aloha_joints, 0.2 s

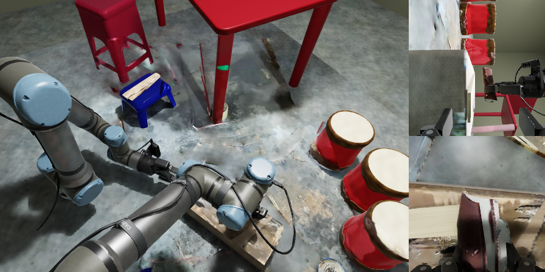R joints -65 -102 -105 -66 91 -4, 535 -201 144, -1 -1 -100, 48 -88 0, 51. L joints -66 -99 -151 -114 -15 -267, 400 54 121, 64 -77 0, 0 0 100, 76. Camera 260 -400 1034, 29 51 -81, 87 -49 0
[-1.157, -1.720, -2.632, -1.990, -0.256, -4.662, 0.87, -1.135, -1.772, -1.825, -1.157, 1.580, -0.066, 0.58]

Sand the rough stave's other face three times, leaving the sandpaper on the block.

[-1.151, -1.685, -2.633, -2.008, -0.256, -4.670, 0.87, -1.162, -1.768, -1.837, -1.141, 1.576, -0.075, 0.13]
